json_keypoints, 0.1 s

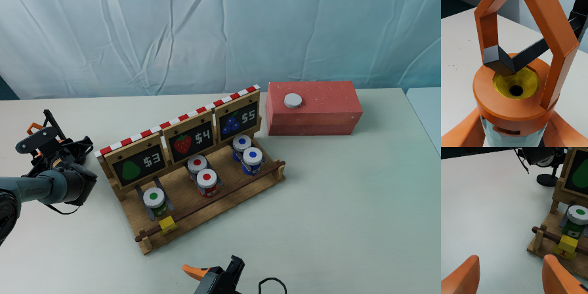R 126 15 173, 52 77 -38, 83 -55 3, 53. L 480 346 94, 71 57 -41, 64 -77 3, 46. Camera -13 -46 746, 59 -3 -80, -5 -100 0
{"right": {"points": [64.0, -76.9, 218.7, 96.0, 35.2, 172.2, 157.0, -5.3, 174.3]}, "left": {"points": [394.6, 277.4, 143.9, 500.6, 320.9, 95.4, 458.5, 371.5, 93.4]}}

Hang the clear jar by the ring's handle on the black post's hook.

{"right": {"points": [64.1, -76.9, 218.7, 95.9, 35.3, 172.2, 157.3, -5.5, 174.3]}, "left": {"points": [397.2, 276.0, 130.2, 488.7, 335.6, 79.4, 475.7, 351.6, 78.9]}}
